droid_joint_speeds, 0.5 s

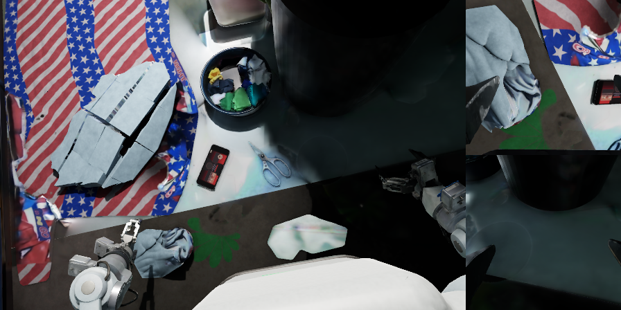R joints -122 50 43 114 32 -3 -6, 287 -339 211, 77 19 -61, 25 -97 1, 101. L joints 117 -60 -58 -122 -113 23 -50, 217 418 192, 38 2 -92, 84 -41 34, 100. Camera 160 5 1157, 24 9 -97, -18 -97 -14

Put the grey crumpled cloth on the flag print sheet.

[0.00, 0.00, 0.00, 0.00, 0.00, 0.00, 0.00, 0.00, -0.14, -0.18, -0.01, -0.01, -0.47, -0.60, -0.68, 0.01]
